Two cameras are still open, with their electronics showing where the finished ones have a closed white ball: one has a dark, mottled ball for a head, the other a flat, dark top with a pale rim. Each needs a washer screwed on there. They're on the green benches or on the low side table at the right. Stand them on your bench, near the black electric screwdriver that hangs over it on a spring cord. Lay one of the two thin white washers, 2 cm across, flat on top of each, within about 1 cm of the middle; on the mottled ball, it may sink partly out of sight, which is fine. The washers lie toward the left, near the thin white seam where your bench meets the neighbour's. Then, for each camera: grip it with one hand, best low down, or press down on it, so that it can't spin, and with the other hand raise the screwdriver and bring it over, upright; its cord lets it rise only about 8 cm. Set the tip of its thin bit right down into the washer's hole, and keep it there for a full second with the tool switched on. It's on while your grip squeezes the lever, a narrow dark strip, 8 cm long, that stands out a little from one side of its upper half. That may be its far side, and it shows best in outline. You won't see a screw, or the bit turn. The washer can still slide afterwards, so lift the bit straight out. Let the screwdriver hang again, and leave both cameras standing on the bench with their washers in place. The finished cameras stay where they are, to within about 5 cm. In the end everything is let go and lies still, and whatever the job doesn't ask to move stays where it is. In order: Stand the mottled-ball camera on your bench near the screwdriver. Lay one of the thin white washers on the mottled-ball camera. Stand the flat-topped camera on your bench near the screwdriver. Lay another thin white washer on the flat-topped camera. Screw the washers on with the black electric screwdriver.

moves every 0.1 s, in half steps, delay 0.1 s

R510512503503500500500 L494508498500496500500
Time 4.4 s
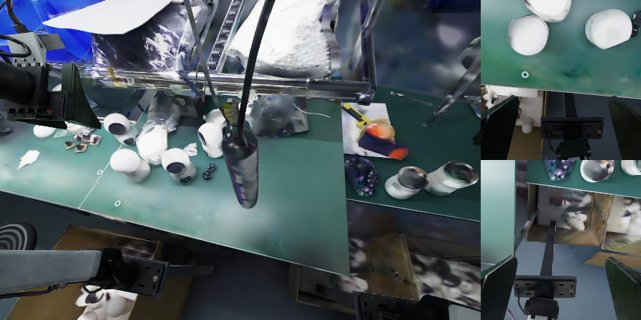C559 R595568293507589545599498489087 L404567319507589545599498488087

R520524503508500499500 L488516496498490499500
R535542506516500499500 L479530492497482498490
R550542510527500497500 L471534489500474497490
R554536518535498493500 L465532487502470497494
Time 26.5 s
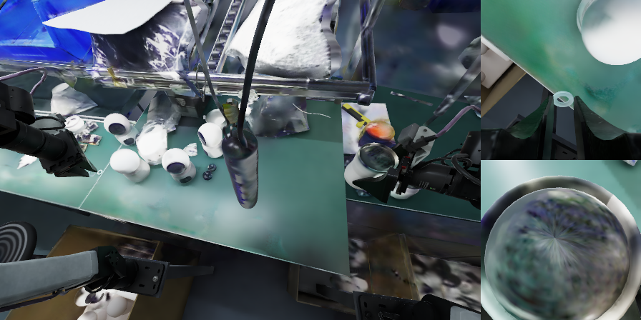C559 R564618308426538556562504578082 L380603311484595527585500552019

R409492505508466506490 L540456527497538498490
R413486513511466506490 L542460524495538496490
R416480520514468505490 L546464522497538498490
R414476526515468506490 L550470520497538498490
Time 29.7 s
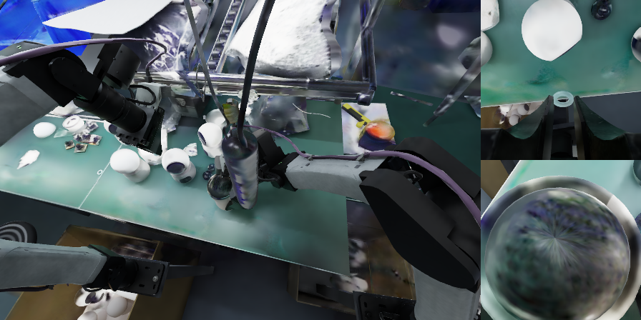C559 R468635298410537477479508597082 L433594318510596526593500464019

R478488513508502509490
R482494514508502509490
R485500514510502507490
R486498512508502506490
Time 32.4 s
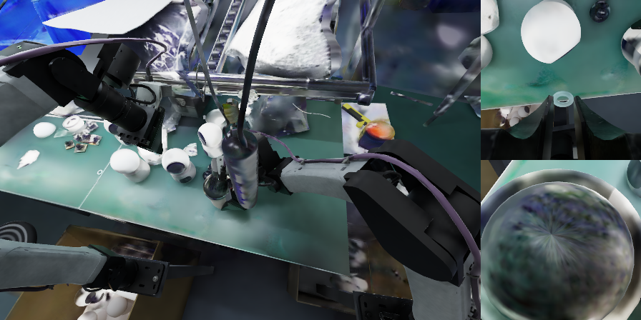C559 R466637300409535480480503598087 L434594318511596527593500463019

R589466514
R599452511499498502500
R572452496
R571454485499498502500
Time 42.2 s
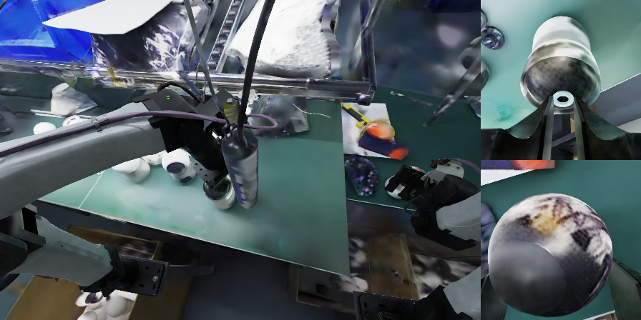C559 R626662313544548576587500450087 L470613300512599510564500423019

R497518508 L500504503
R497518508 L502502504
R495518506 L500502503
R497518508 L500504500
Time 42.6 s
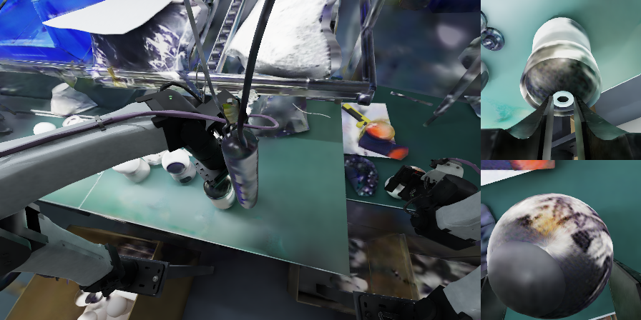C559 R626663314544548576587500450087 L471614301512599510564500423019

R496516505 L498504499
R498510503 L498502499
R497504500 L498502499
L498502499
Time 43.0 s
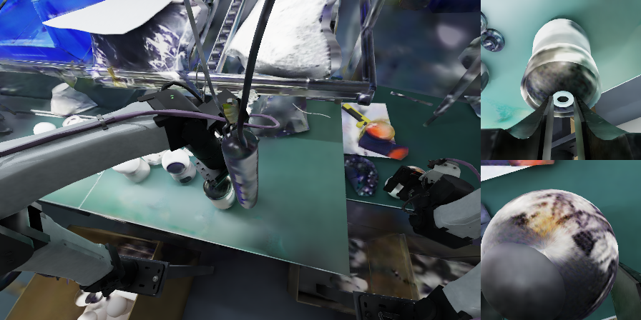C559 R626665314543549575587500450087 L471614301512599510564500423019

hold
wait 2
R500500500500500500460 L498502499499500502515
R500500500500500500460 L498502499499500502515
R500500500500500500460 L498502499500500500512
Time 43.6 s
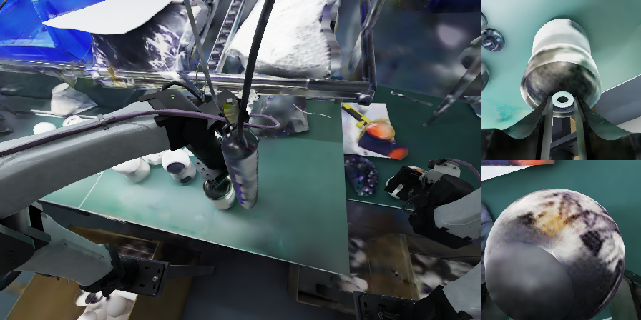C559 R626665314543549576587501450079 L471614301512599510564500423027

R500500500500500500460
R500500500500500500460
hold
L498488499502500497500
L498478499505500494500
R498486499 L492452501511498488500
R495474496 L486426502516496482500
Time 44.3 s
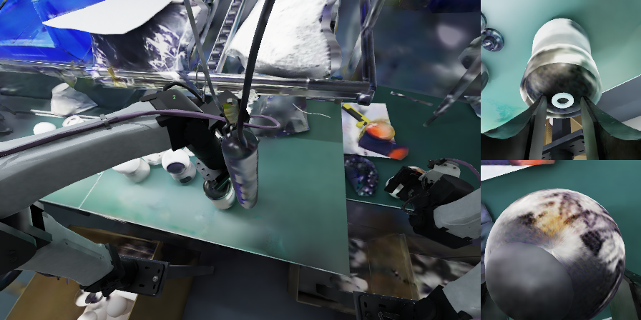C559 R626665314543549576587501450079 L471614301512599510564500423033

R486438492500498500490 L457406515515486483500
R479402487500496500490 L425400527511474488500
R477386488 L406420537506466495500
R475398487 L402438539504464498500
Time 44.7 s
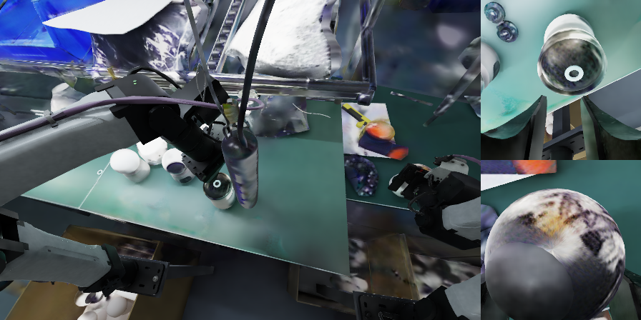C559 R625655314543547577587501450079 L466604304517597516569500428033

R469430475491494506490 L405448532504466498500
R468478466484496508490 L434458519504476498500
R468478466484496508490 L436460523506476495500
R465468467485496507490 L431460526509472494500
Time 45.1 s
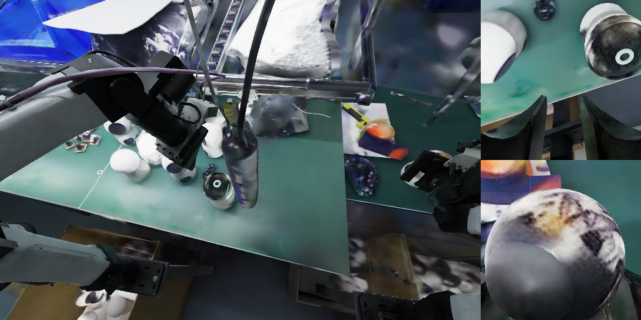C559 R624640314543543579588501452079 L453600309514597518580500440033

R464446468488494506490 L418460534512466494500
R460432473493492502490 L406462533511464496500
R456442472490490503490 L407468526509464494500
R452454474488490506490 L410474521508464496500
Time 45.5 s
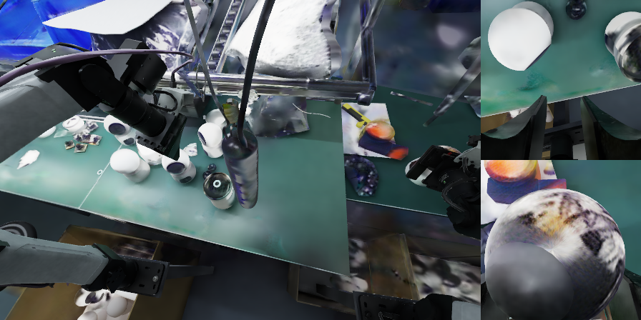C559 R620628312541544580589501454079 L440596316512596524590500456033

R445460477488486506490 L408480514507464498500
R440456483490484503490 L407486508504466498500
R437452488493482502490 L408490504503466500500
R429454492496478502490 L407492498503464500500
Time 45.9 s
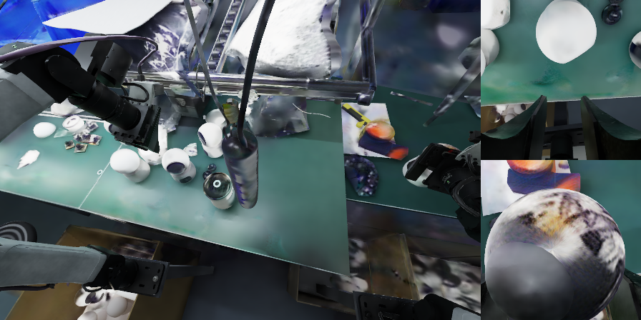C559 R613623310536548580591501459079 L427595320508596527596500472033

R423458493497476500490 L408494494503464500500
R420462494497474500490 L409492492504466501500
R415464494497472500490 L408492490506464499500
R415462494497472500490 L408492487506464499500
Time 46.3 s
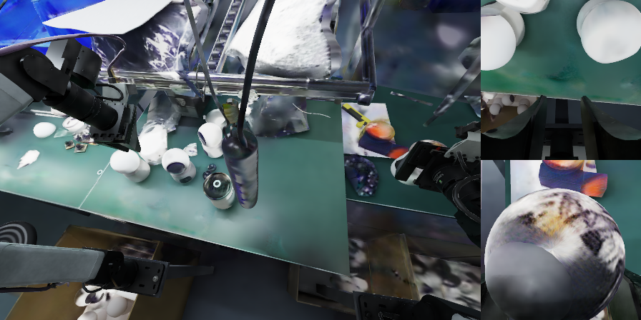C559 R601619310526549584595501470079 L413596321503596527600500491033

R416462496500472500490 L412492485504466501500
R415462494500472500490 L412492485504466501505
R413464493501472498490 L413496483506466502505
R418464494501472498490 L414498482506468502500
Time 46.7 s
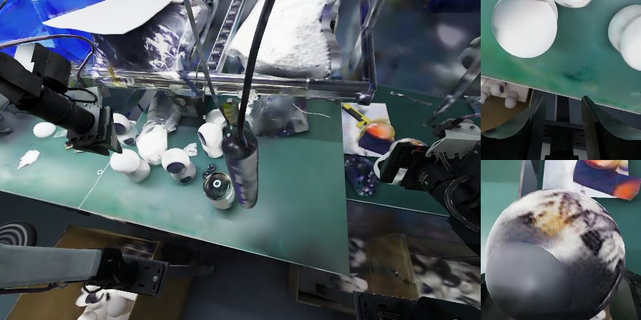C559 R588616310512550586599501485079 L398596320498597526600500510036

R420466494503474500490 L414502489506468502500
R420468494503474500490 L413504503509470502500
R420470494503474500490 L415508512510472503500
R422472495503476500490 L415520524508476503500
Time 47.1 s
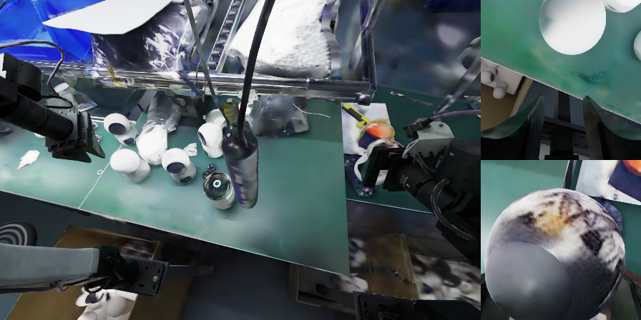C559 R573614309498550586600501502079 L385597318493597524596500528037

R425474497504476501490 L417530536508480503500
R425476497504476501490 L414532543508480503500
R450478498504486501490 L432516539511488506500
R447482501504486501490 L431510543512488507500
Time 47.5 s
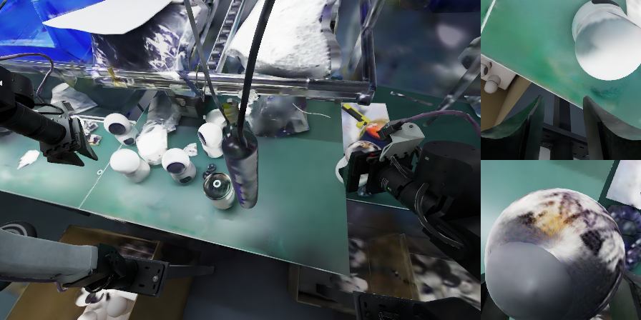C559 R561614308485551585599501517079 L374604320491597520592500540037

R442482505504484501490 L424510549514488508500
R429482505504480501490 L411518554512484507500
R446476510509486502490 L424516543511488506500
R445472514510486503490 L429522539512488507500
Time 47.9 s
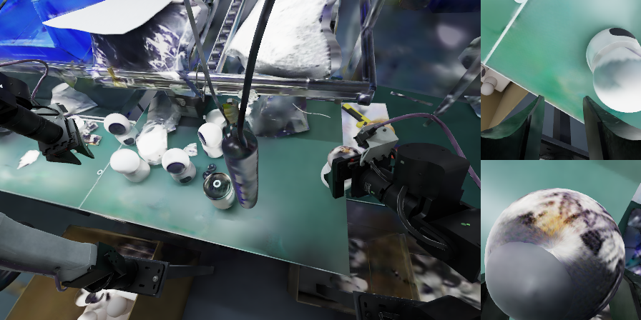C559 R551616307476553581596501529079 L364609324489597520588500547037

R439470519512486504490 L429528539512488507500
R423470520512482504490 L421538544512486507500
R443466520514488505490 L433530537511490506500
R443466523514490505490 L438534534511490508500
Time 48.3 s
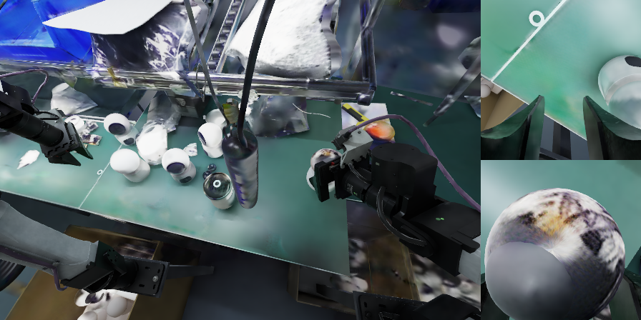C559 R541618307467555577592501539079 L356616327488597519585500552037

R438468527514490505490 L438538534513492509500
R420474528512486507490 L431554533513490509500
R442472525512490507490 L442544525510492507500
R441472529512492507490 L455546517508492506500
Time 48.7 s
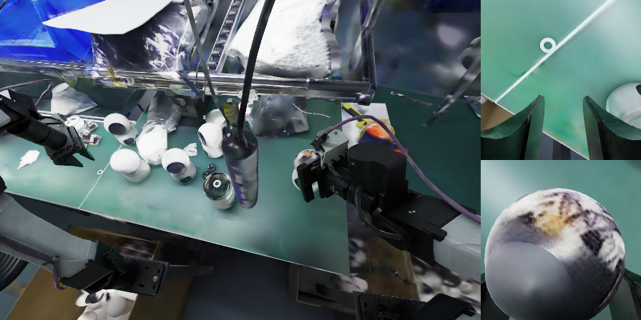C559 R531619308461555574588500547079 L349623331486597521583500556037

R431470533514490508490 L465546514508494506500
R417474536514488508490 L469552512506496505500
R414478536512488507490 L472548507505496504500
R414478536511488508490 L476538505505496504500
